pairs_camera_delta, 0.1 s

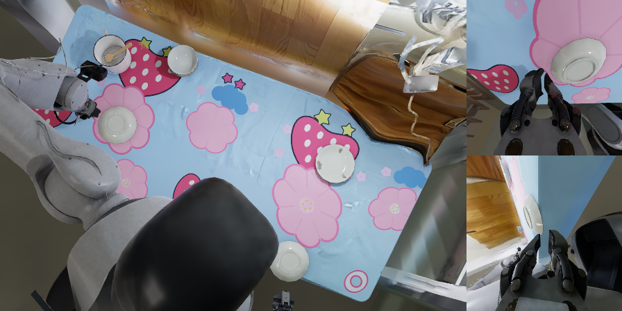R 145 392 1410, 15 -77 62, -10 61 78, 15. L -414 -125 1467, 1 15 99, 91 41 -7, 0. Camera 1470, 0 -15 -99

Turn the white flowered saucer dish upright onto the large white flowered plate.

R: position x=+1 y=-8 z=+3 rotation rx=+0.2 ry=+0.0 rz=-0.2 grip=+1 | L: position x=+0 y=+0 z=+0 rotation rx=+0.0 ry=+0.1 rz=+0.0
